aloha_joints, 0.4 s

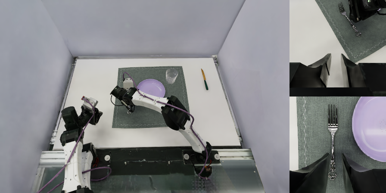R joints 58 135 114 -42 36 45, 357 103 57, 68 -1 -73, 2 -100 3, 25. L joints 16 30 24 -27 40 22, 221 267 141, 79 -44 -43, -48 -88 1, 25. Camera -161 15 957, 51 -1 -86, -1 -100 0
[0.272, 0.526, 0.412, -0.471, 0.694, 0.383, 0.27, 1.004, 2.364, 1.986, -0.737, 0.627, 0.789, 0.27]

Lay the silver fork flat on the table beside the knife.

[0.272, 0.526, 0.412, -0.471, 0.694, 0.383, 0.27, 0.998, 2.409, 1.964, -0.656, 0.619, 0.794, 0.28]
